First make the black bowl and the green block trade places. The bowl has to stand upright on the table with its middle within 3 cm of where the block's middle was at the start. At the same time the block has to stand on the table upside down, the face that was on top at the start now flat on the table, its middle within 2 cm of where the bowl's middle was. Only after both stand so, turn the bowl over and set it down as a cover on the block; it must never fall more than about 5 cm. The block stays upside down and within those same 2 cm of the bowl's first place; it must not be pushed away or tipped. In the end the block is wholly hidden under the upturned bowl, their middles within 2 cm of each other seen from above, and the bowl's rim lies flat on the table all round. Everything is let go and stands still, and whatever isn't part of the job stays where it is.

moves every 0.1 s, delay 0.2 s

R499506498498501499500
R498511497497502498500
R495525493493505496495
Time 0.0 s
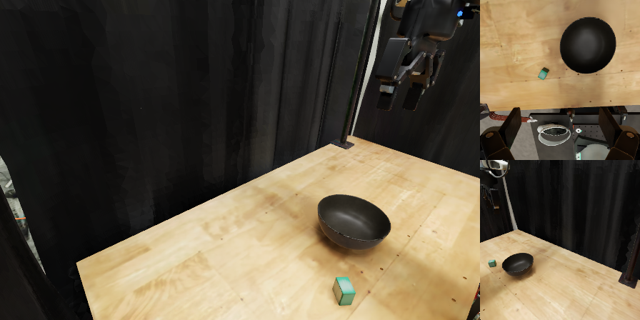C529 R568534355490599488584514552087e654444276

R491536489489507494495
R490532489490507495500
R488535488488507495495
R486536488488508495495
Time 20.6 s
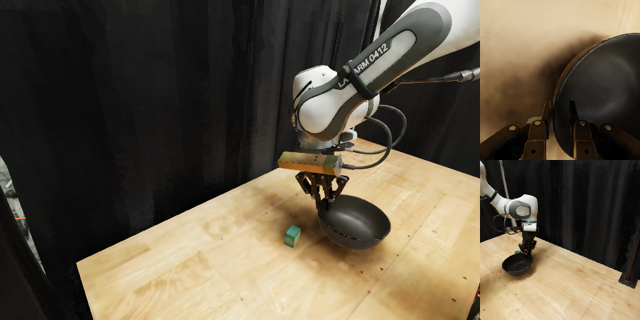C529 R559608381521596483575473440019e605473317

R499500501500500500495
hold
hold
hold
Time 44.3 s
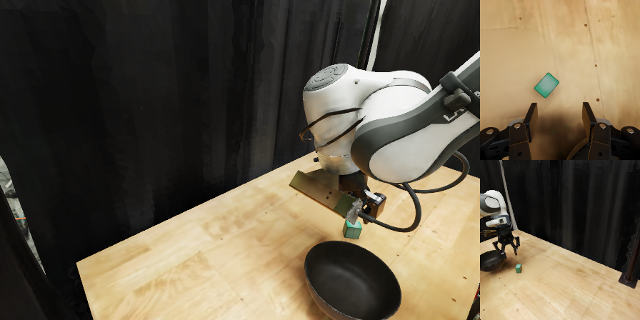C529 R570597360540591514556488418054e610457292

R507495485494470509500
R507495486493470509500
R507495487493471509500
R507496487493471509500
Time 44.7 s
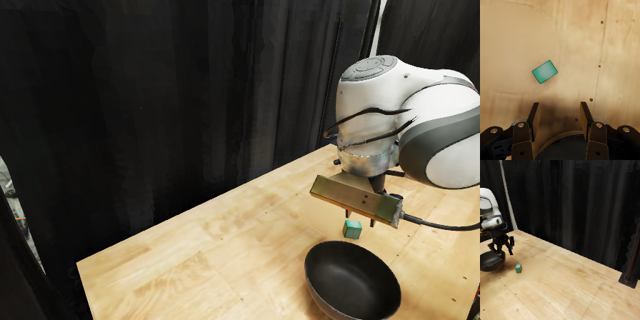C529 R570596356527595517576490436049e620452291

R507496487494471509500
R507497486494470509500
R506498486494470509500
R506498486494471509500
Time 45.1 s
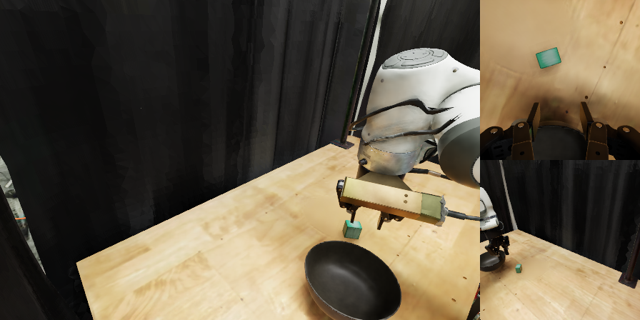C529 R571595352513598516591495459049e629449292

R505499485493472509500
R505499485493472509500
R504500485494472510500
R504501486494472510500
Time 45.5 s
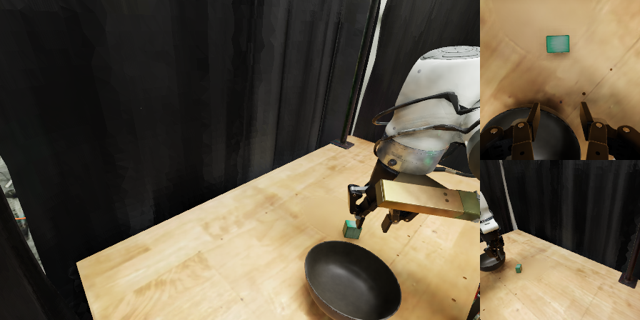C529 R572594348499599511599502485049e635447292

R504501486495471510500
R504502486495471509500
R503503485495471509500
R501502489497479507500
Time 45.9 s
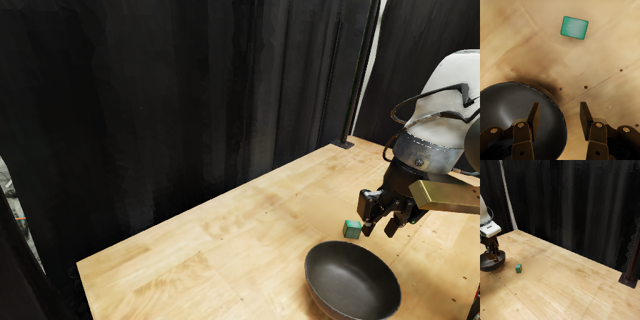C529 R573595344487599502599512510049e639446291

R501503489498483505500
R501504489498485504500
R502504488497486504500
R502504489497488503500
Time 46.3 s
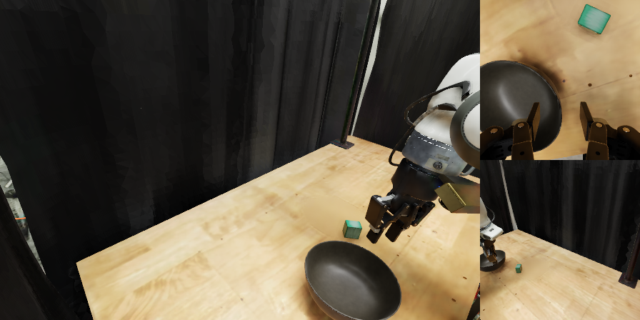C529 R573595341480598496594520528049e639446291

R502504491497490502500
R502504491498491502500
R502504492498492502500
R501503494498494501500
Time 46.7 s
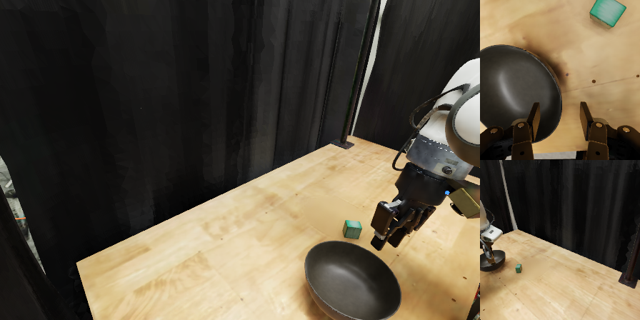C529 R574596338478597492590524537049e639446291

R501502496499495501500
R500502498499496501500
R500501499499497501500
hold
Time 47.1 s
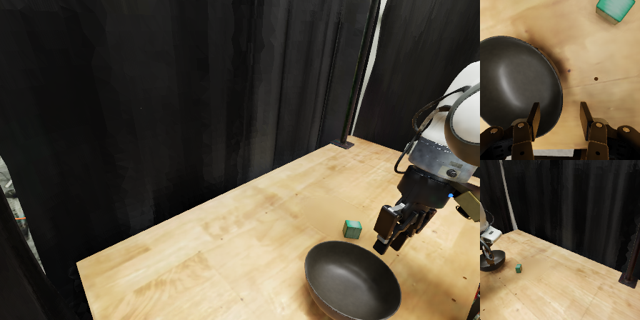C529 R574597336477597490588525540049e639446290

hold
hold
hold
hold
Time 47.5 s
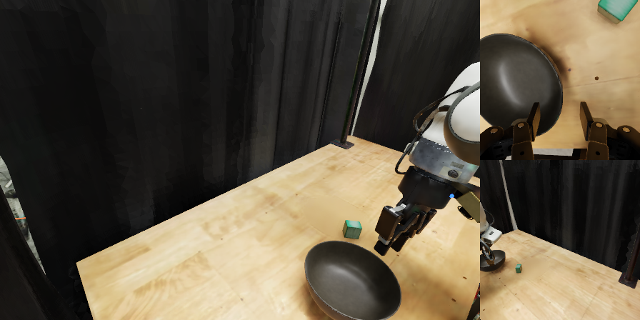C529 R574597336477597489588526541049e639446290

R498500501
R498500502
R499500502
R499500502
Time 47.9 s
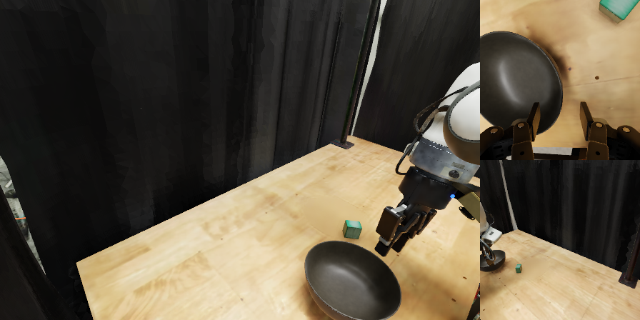C529 R574597335477597489587526542049e639446291

hold
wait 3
R500504501
R499507500
R497514500
